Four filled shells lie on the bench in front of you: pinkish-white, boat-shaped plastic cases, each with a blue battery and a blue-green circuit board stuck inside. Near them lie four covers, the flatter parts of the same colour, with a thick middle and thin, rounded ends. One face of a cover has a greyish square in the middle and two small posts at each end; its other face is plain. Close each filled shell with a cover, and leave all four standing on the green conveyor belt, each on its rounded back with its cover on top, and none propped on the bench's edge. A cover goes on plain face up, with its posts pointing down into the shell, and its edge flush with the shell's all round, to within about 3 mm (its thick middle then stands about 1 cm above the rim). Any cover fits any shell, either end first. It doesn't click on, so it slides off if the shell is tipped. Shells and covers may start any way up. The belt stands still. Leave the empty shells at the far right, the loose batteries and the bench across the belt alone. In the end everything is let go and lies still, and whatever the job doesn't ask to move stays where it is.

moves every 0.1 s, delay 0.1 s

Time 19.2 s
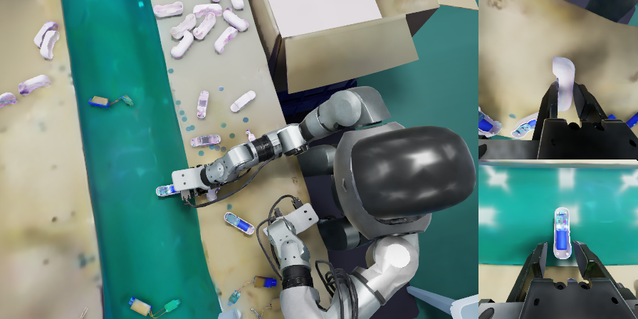C578 R459718275427566483477500597039e532682302 L529716250513599509551501414022e531646208

R503473499499498499500 L479476504511490508490
R506470499498495497500 L477480506512490509490
R511473496495489493510 L475484505512489510490
R514477493493484490510 L473485505512489511490
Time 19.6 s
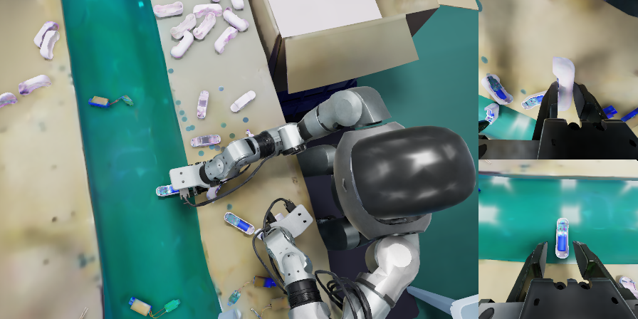C578 R461708275429567479473501596042e530681303 L521709250502598520561515422022e536642203

R516482490492482489505 L472486504512489511490
R517484488491481488500 L471487504512488511490
R517485488491481488500 L471487503513488511490
R517485489491481488500 L471487503513488511490e509507493
